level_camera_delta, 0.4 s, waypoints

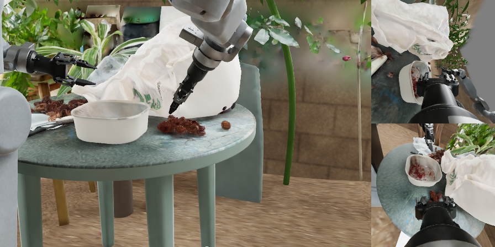R -31 263 1065, -44 77 45, 33 -33 88, 68. L -277 187 1125, 98 22 1, 21 -93 -30, 53. Camera 359, 0 29 96, 100 0 0

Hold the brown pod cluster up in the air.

R538527518454475513515 L500500500500500500499
